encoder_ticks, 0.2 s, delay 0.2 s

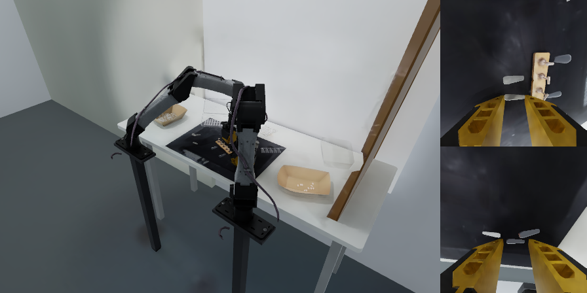R joints 38 97 54 -47 0 26, 214 -143 18, -1 0 -100, 21 -98 0, 37. L joints -39 144 124 -80 13 68, 322 5 16, -27 -5 -96, -93 28 24, 29. Camera -539 -682 777, 61 54 -58, 66 -75 -1
2475,3156,2659,1514,2052,2340,37,1605,3688,3459,1133,2192,2827,29

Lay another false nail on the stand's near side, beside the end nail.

2480,3166,2643,1519,2052,2338,37,1603,3676,3446,1142,2198,2825,26
